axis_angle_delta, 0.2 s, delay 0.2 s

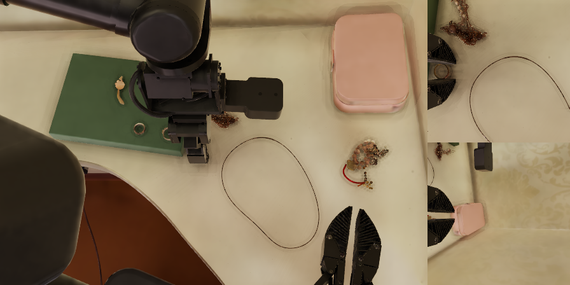R 257 -220 200, 95 16 -28, 16 -99 -3, 8. L 342 32 13, 0 0 -100, -94 -33 0, 21. Camera 68 -185 870, 31 22 -93, 38 -92 -9

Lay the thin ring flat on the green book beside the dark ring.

right position: 0.0 0.0 0.0; gripper: 0.7
left position: 0.0 0.1 1.7; rotation: 0.32 -0.23 0.92 0.2; gripper: 1.4
